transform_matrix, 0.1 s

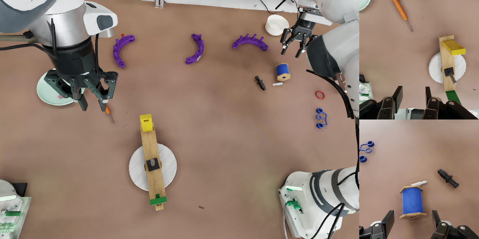R 578 -587 96, -58 13 -81, 21 98 0, 64. L 207 162 291, -27 -1 -96, 0 -100 1, 40. Camera -3 7 706, 38 -11 -92, -4 -99 10
right matrix: -0.787 0.211 -0.579 0.578 0.170 0.977 0.125 -0.587 0.593 0.000 -0.805 0.096; gripper: 0.064
left matrix: 0.963 0.003 -0.268 0.207 0.001 -1.000 -0.009 0.162 -0.268 0.009 -0.963 0.291; gripper: 0.040

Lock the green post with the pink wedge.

right matrix: -0.788 0.212 -0.579 0.578 0.169 0.977 0.127 -0.587 0.592 0.002 -0.806 0.096
left matrix: 0.913 0.385 -0.136 0.255 0.381 -0.923 -0.057 0.194 -0.147 0.000 -0.989 0.284
